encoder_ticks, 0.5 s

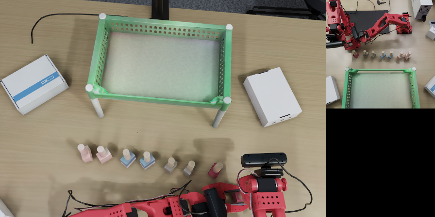R joints -6 -42 50 81 15, 119 -179 58, 1 0 -100, -95 -32 -1, 14. L joints 73 58 -16 -23 -92, 115 -184 24, 30 -90 -33, 95 30 6, 32. Camera 4 7 831, 36 1 -93, 6 -100 2
1979,1573,2613,2975,2220,14,2874,2704,1865,1789,1007,32

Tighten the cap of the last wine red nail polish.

1979,1570,2623,2965,2119,0,2877,2705,1861,1791,1006,0
